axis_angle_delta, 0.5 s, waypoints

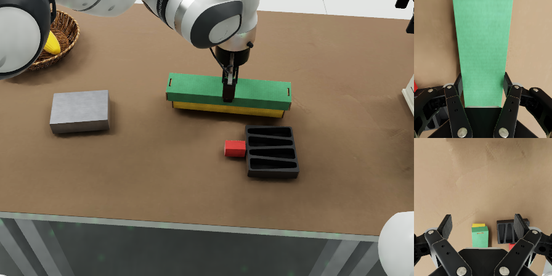R 472 -405 289, -1 0 -100, -100 6 1, 87. L 501 -77 62, 15 -2 -99, 99 -6 15, 64. Camera -246 -17 721, 66 -1 -75, 3 -100 4

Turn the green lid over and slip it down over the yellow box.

right position: 0.1 0.0 0.0; rotation: 0.05 -0.38 -0.92 0.3; gripper: 8.8
left position: 1.0 -0.4 -0.6; rotation: 0.09 1.00 -0.01 7.3; gripper: 2.4
